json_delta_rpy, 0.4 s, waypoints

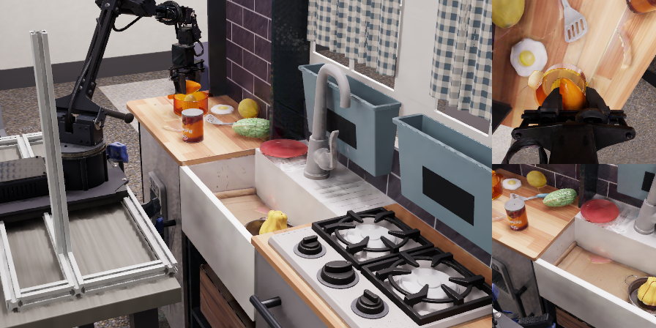R 313 317 208, 0 0 -100, -94 -35 0, 29. Camera -195 -1134 697, 37 83 -41, 91 -41 0

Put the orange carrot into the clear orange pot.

{"arm": {"position": {"x": -2.6, "y": -2.2, "z": -15.8}, "rotation": {"roll": -0.1, "pitch": 0.6, "yaw": 0.2}, "grip": 0.79}}
